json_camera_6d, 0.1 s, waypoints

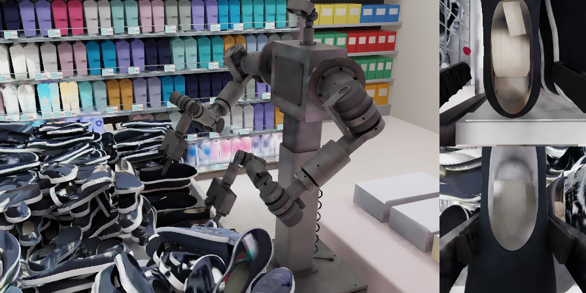R -246 101 1906, -44 89 15, -34 -32 88, 52. L -46 307 1820, -41 90 17, -34 -32 88, 90. Camera 1068, 0 -94 -34
{"right": {"position": [-0.246, 0.101, 1.906], "rotation": [-0.833, -0.334, -0.441, -0.339, -0.321, 0.884], "gripper": 0.052}, "left": {"position": [-0.046, 0.307, 1.820], "rotation": [-0.849, -0.303, -0.434, -0.336, -0.324, 0.884], "gripper": 0.090}}

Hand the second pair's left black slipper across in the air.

{"right": {"position": [-0.246, 0.107, 1.909], "rotation": [-0.834, -0.333, -0.440, -0.338, -0.322, 0.884], "gripper": 0.012}, "left": {"position": [-0.046, 0.314, 1.822], "rotation": [-0.846, -0.307, -0.436, -0.336, -0.327, 0.883], "gripper": 0.088}}
